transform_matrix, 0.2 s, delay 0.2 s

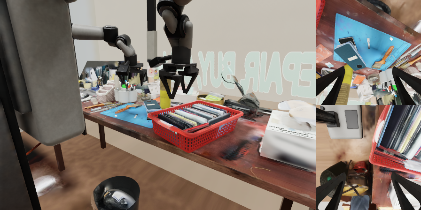R 297 -175 224, -2 1 -100, 100 1 -2, 89. L 423 152 203, 18 12 -98, -41 91 4, 89. Camera -165 -428 349, 77 56 -30, 59 -81 0
right matrix: -0.011 1.000 -0.019 0.297 1.000 0.011 0.006 -0.175 0.006 -0.019 -1.000 0.224; gripper: 0.089
left matrix: -0.894 -0.412 0.177 0.423 -0.395 0.910 0.124 0.152 -0.212 0.041 -0.976 0.203; gripper: 0.089

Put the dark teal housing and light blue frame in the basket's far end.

left matrix: -0.854 -0.483 0.192 0.445 -0.460 0.875 0.153 0.145 -0.242 0.042 -0.969 0.188
